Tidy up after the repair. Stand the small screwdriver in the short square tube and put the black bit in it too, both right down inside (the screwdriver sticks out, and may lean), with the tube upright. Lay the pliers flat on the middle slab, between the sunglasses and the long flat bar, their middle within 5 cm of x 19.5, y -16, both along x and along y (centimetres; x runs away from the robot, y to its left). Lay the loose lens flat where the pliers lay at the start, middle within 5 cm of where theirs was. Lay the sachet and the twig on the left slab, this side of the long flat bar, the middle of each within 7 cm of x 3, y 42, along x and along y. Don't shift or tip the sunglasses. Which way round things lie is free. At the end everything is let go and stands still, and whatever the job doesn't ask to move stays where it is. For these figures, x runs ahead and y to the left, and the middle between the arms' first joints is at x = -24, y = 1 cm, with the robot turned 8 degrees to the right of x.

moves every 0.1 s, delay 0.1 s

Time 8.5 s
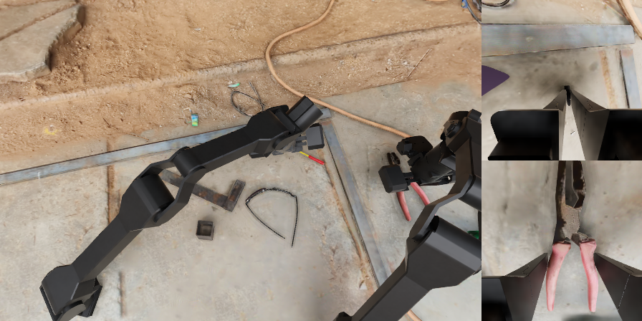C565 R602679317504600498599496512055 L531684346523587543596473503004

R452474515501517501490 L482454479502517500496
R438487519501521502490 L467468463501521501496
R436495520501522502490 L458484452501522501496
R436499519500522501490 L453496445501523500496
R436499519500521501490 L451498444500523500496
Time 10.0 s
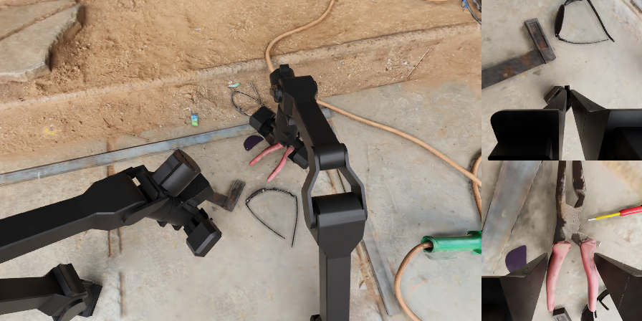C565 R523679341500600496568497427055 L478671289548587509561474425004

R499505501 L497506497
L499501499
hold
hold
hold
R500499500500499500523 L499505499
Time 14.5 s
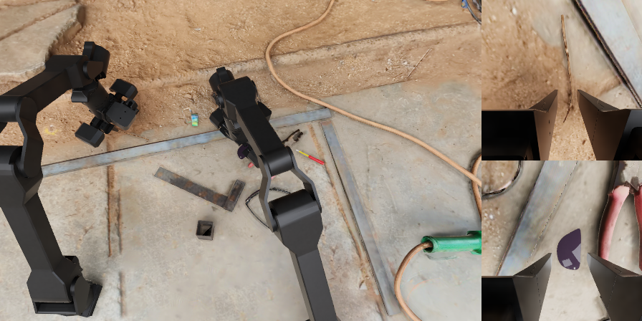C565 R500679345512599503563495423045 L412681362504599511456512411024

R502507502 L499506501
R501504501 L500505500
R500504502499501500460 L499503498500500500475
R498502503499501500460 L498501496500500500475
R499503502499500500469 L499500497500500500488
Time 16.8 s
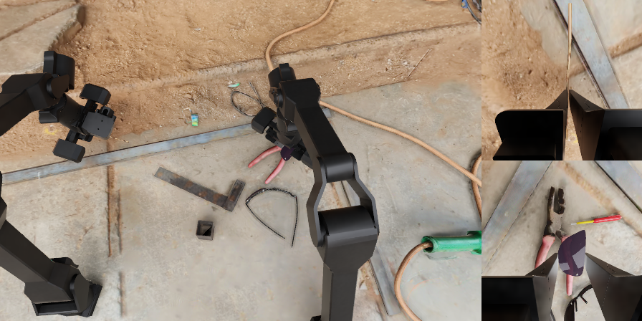C565 R527671338512599503574493433029 L403671351504597525470525408000

R564499483500491499490 L474501466509490497499
R564500483500491499490 L474500466509490497499
R564500483500491499490 L473500467509489497499
R565499483500491499490 L473500467509489497499
R565499482500491499490 L473500466509490498499
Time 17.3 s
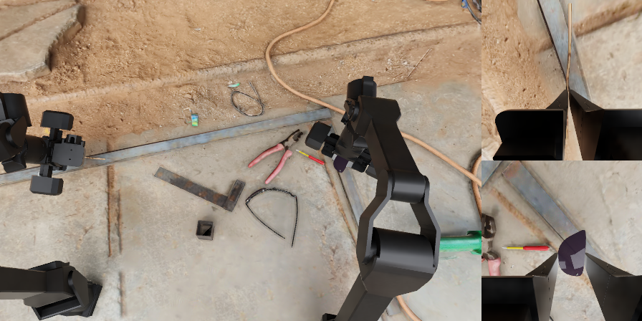C565 R562670329511599505584493447029 L388671333503591542491542410000

R564500482500491499490 L475504468509490498499
R564500483500491499490 L476509469508490497499
R563503483500491499490 L484516478506493497499
R562507484500491498490 L490521486504496499499
R543517488500494499490 L496518495
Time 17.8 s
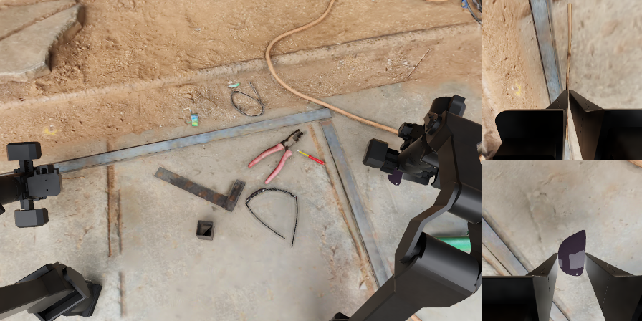C565 R594671320510599508592494460029 L377675319500584554507554416000

R524526494500496499490 L498514497
R508524498 L499509499
R503517499 L500509499
R501507500 L500505500
R500503500 L501502500
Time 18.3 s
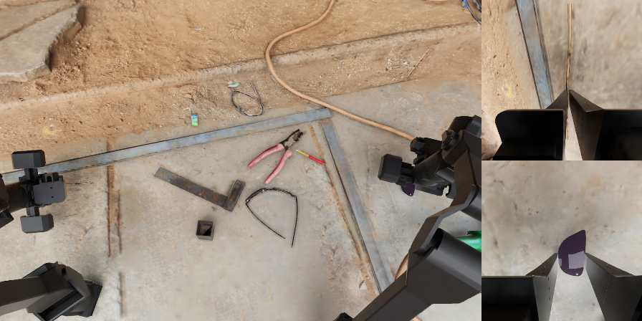C565 R603681317511599508594493465029 L376680318499583555508555417000

hold
hold
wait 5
R500499500501500501514 L500501499500500500515
R500499500501500501513 L500501499499500499515
R500500500500500500512 L499500500500500500513
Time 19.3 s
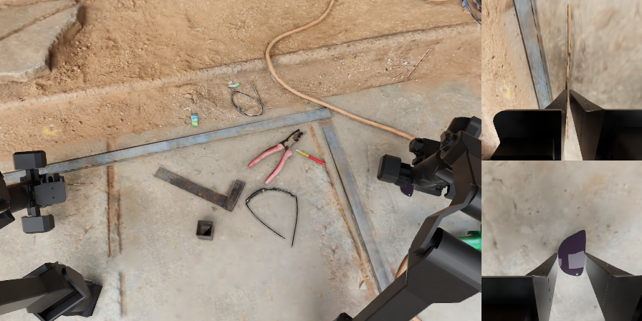C565 R603681318510599509594494465036 L377681317499584555507555417010

hold
hold
hold
hold
hold
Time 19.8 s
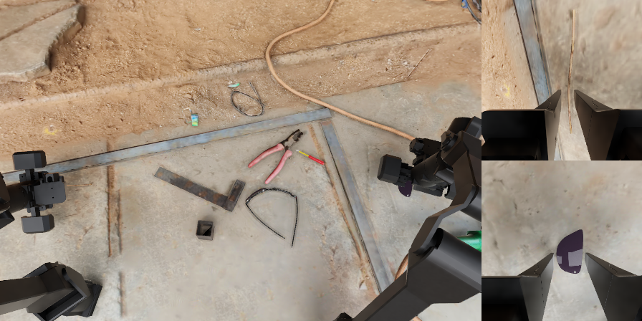C565 R603681318510599509594494465039 L377681317499583555508555417016

R499491500 L502485502500499500500
R498481501 L504471503499497499500
R487474505496491498496 L524470515498485499507
R475473509493482497500 L542477525497474498507
R463483513490476497488 L554489531496469497512
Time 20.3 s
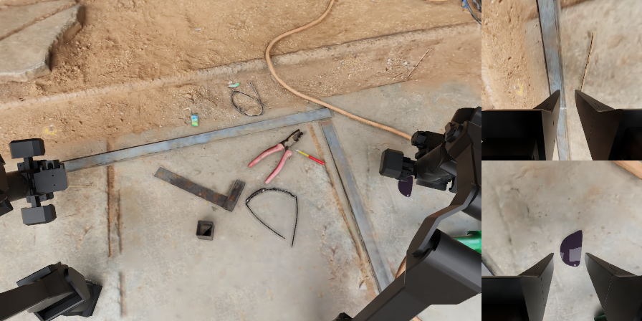C565 R600674319511599507596492472035 L383672321493585553518553417021

R459494513490476497494 L556496532496468497507
R457500515490475497490 L558500533495469496508
R457501515490475497500 L558500534496469495500
R457499516490475496500 L558500534496469494500
R457500515490476496500 L559501533497469493500
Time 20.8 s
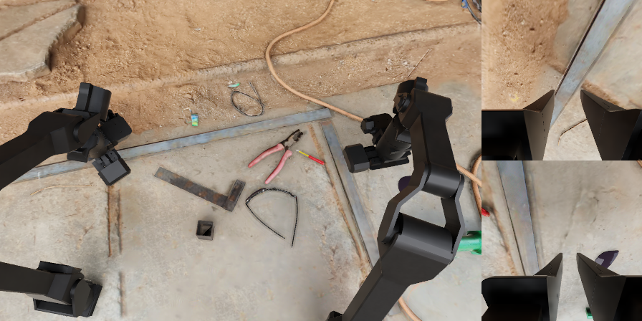C565 R580670325515599495598486517019 L410670336473589536561545435033

R457501515490475496500 L558501533498469493500
R457501515489475497500 L559501533498469493500
R457501515489475497500 L559500534499471489500
R457500516490475496500 L560501534500473485500
R459504516493476496500 L559503533501476481500
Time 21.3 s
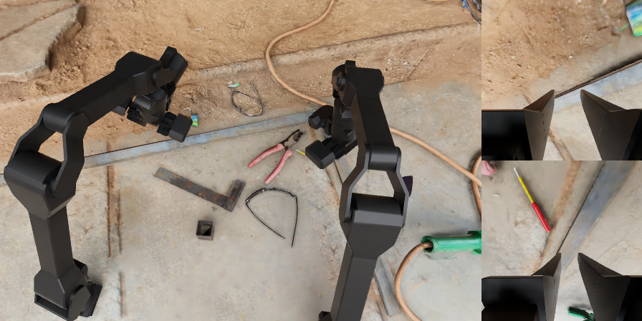C565 R559671333525596487580488559021 L440671352471594518591533475033

R460509515495476496500 L559505533502478479500
R469512512496480496500 L546512526503484481500
R477514508496485497500 L534517519503489484500
R490509504497492499500 L517513509502495492500
R498503502 L506505503
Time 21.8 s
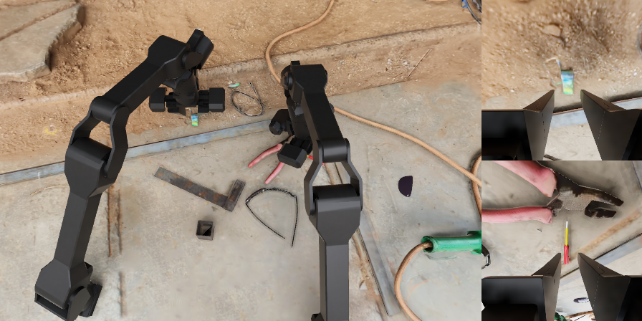C565 R544675338534594489555490583021 L463676363493598516600506503033

R501500500
hold
hold
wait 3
R503509498498500499500 L498511501499500500500
R506517496497499499500 L496521503498500501500
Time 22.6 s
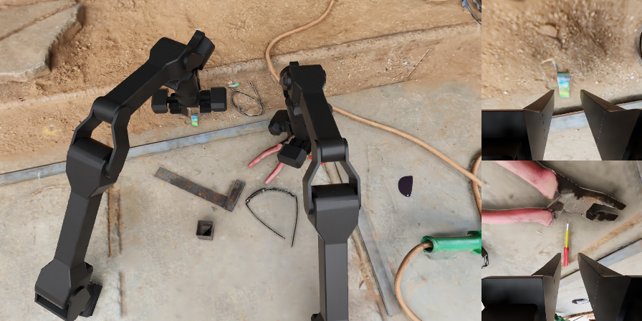C565 R543676338534593489554491584021 L465678364495599516600504505033

R506517496496499500500 L497520503
R505513497496500500500 L499515502
R503506500 L500508502
R502504500 L500505501
R500503500500499500479 L500501500500500500467
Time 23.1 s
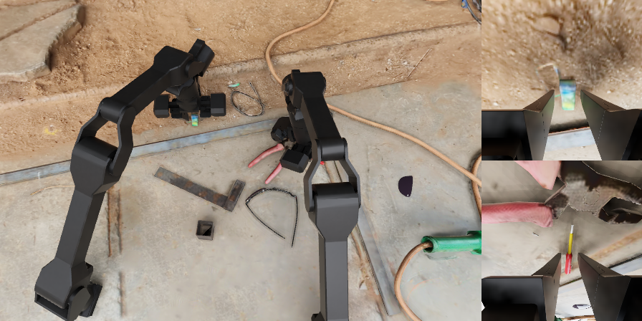C565 R545682337535592484553495585021 L464685365494599515600505505033

R500502500500500500479 L500502499500500500467
R500502499499500501492 L500502499500500500481
R500502500500500501494 L500501500500500500486
R501502500500500500494 L500501500500500500487
R500502499499500500494 L499501500500500500487
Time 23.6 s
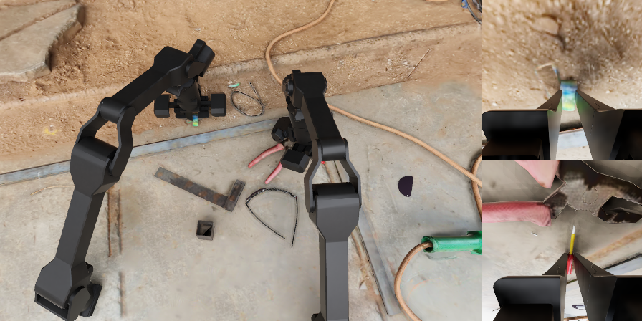C565 R546682337535593485553494585006 L464685365495599515600505505013

hold
hold
R500502499
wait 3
R500502500
hold
R500487500503500502494 L498488499
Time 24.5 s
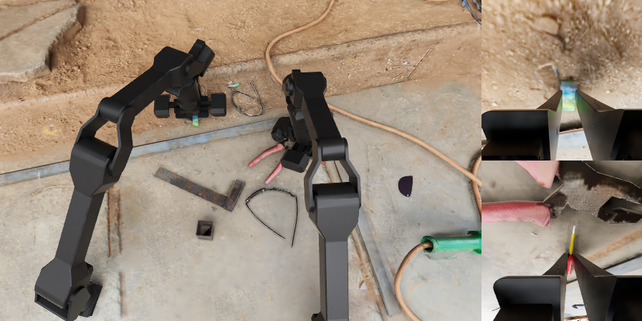C565 R546682337535592484553495585006 L464685365495599515600504505013

R500473499505500504494 L496478497
R495453498509501512494 L483472487
R490440496511501519494 L469474476
R472449484513501523494 L457485469500500500490
R456465473514501523494 L454495466
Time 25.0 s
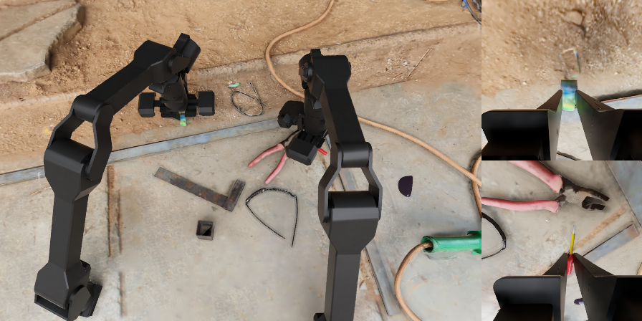C565 R543663335516599495555495583006 L455676358494599515600505505013

R444485466515500523494 L453499464500500501490
R442494465515501523494 L453500464
R442499463515501523494 L454497465
R441499463515501523494 L453498465500501500490
R442498464515501522494 L453499464
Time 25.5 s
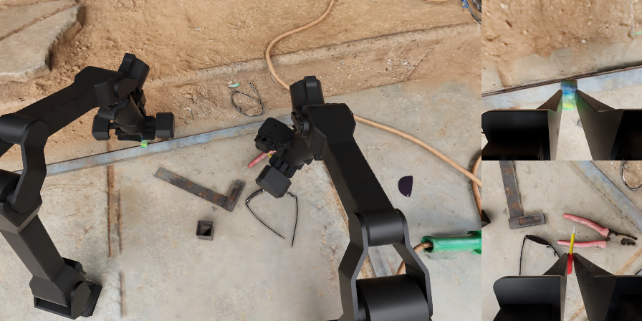C565 R520657319481597517559497581006 L433675342493599514600506506013

R442497464515501522494 L453499464
R443498463515501523494 L453499465500500500490
R442497463515501523494 L454499465
R443497463515501523494 L453499465
R445498464515501522494 L453499464500500500490
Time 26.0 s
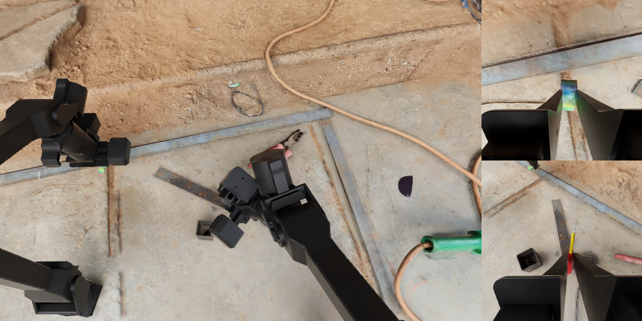C565 R489657298445572543562500579006 L407674322494599513600505505013

R461504473510501516494 L453499465
R475509481506501509494 L454499464499500500490
R491514492503501503494 L457506466
R498518495 L459513470
R503518499 L474520480
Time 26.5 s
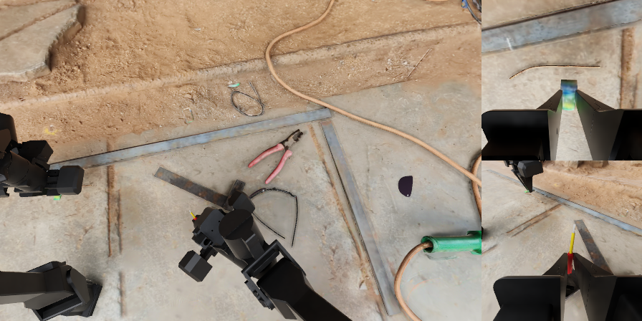C565 R475662287435554553563500578006 L385675304495599511600504506013

R502518498 L487522491
R502517498 L497519498
R502517498 L498512500
R502510499 L501506501
R501503501 L501502500
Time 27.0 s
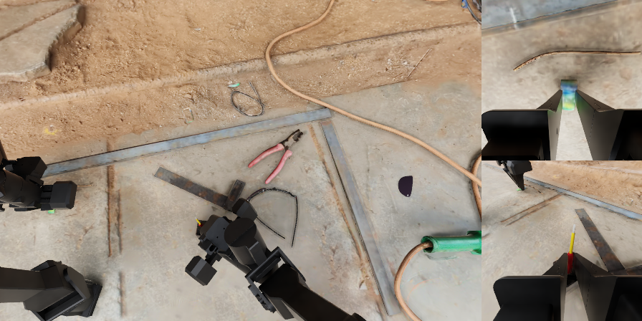C565 R476670286435554553563501577006 L380684300495599512600504505013

R500499501
hold
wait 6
R500501500500500500516 L500500500500500501517
R500500500500500500516 L500500500500500501517
R500500500499500500515 L500500500500501500516
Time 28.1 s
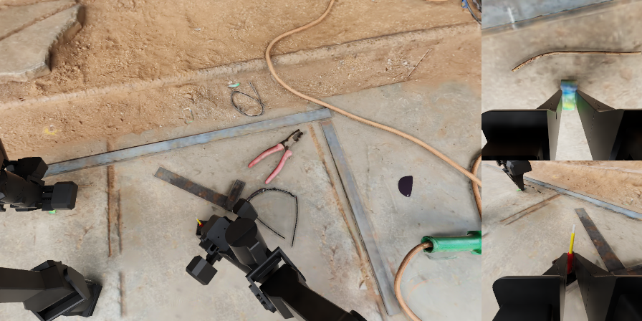C565 R476671286435554553563501577007 L380684301495599512600504505014

hold
hold
hold
hold
R502488499 L501488498
R503477497499500499500 L502476496
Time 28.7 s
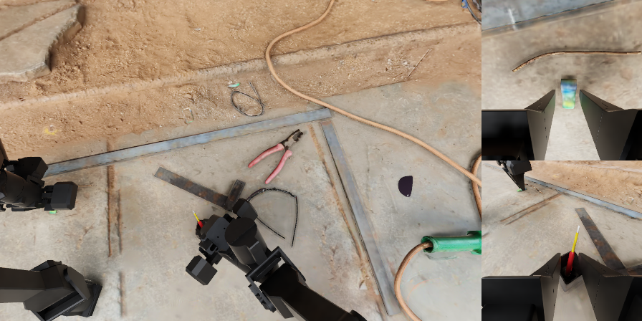C565 R476670286435554553563501577023 L380683301495599513600505505030

R505467495495500495516 L504465494500500500508
R507463492490500490516 L506462491499500500508
R508464492490500490507 L505464492500500500505
R507468492492500491500 L505469492
R504483496495500495500 L503483496
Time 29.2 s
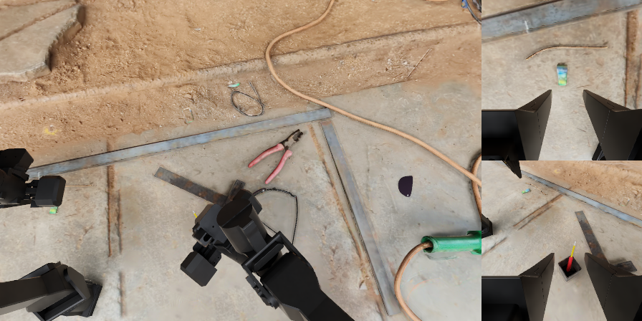C565 R479654283441567545563503577038 L382667297495599512600505504039

R502494499 L501494499
hold
hold
hold
hold
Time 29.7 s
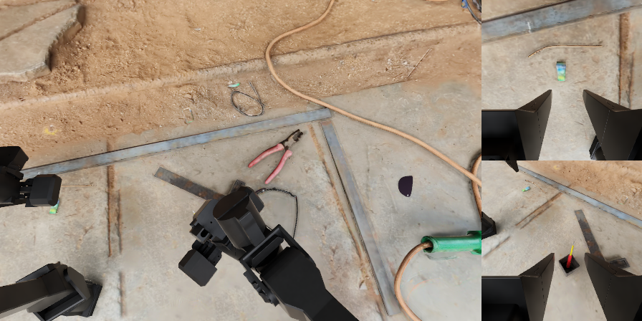C565 R480651283444570543564503577038 L382664297495599512600505504039

hold
hold
hold
hold
hold
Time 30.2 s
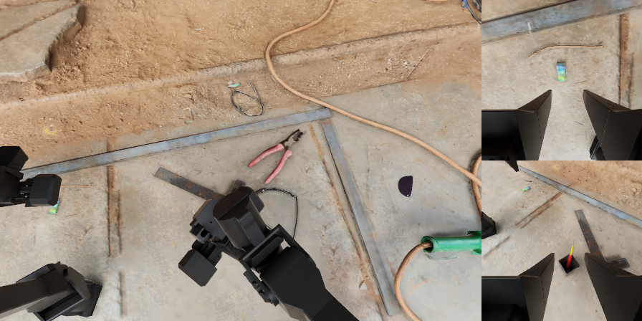C565 R480651283444570543564503577038 L382664297495599512600505504039

hold
hold
hold
hold
hold
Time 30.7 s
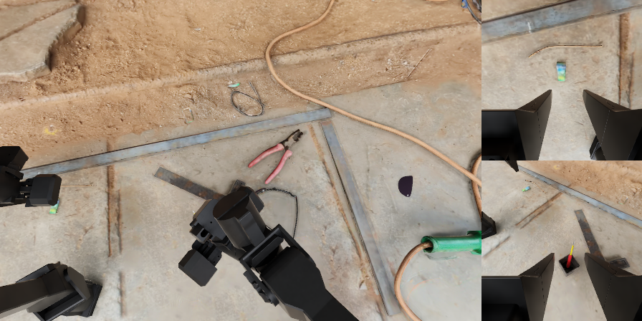C565 R480651283444570543564503577038 L382664297495599512600505504039

done
